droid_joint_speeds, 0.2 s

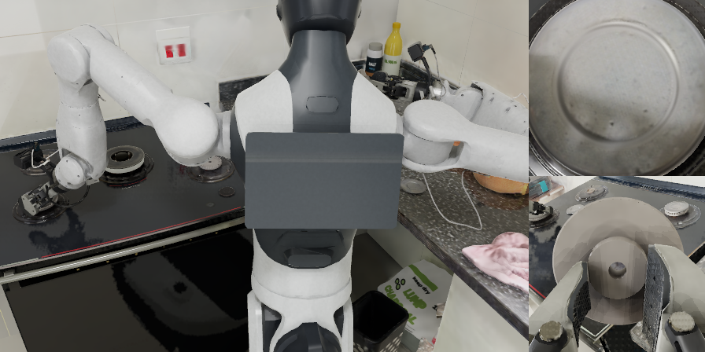R joints -160 -22 167 -132 11 -44 10, 312 -199 314, 42 91 7, 90 -40 -19, 28. L joints 124 40 -54 -107 -90 5 36, 273 696 10, 36 67 -65, 87 -50 -4, 119. Camera -937 144 856, 83 -4 -55, -5 -100 0

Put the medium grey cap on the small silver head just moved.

[0.00, 0.00, 0.00, 0.00, 0.00, 0.00, 0.00, 1.00, 0.04, -0.03, -0.03, 0.02, 0.01, 0.00, 0.02, 0.00]
